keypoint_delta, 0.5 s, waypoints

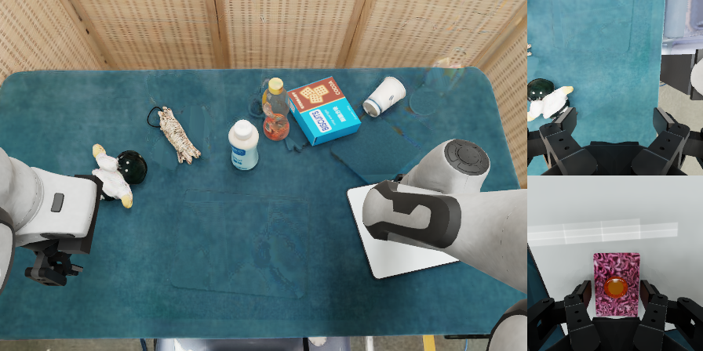R 325 836 225, 1 100 -1, -2 -1 -100, 56. L -274 563 109, 0 100 -2, -2 -2 -100, 85. Camera 867, 1 93 36, 100 -2 0

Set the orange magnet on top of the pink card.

R500434500500501530499501472 L500500500
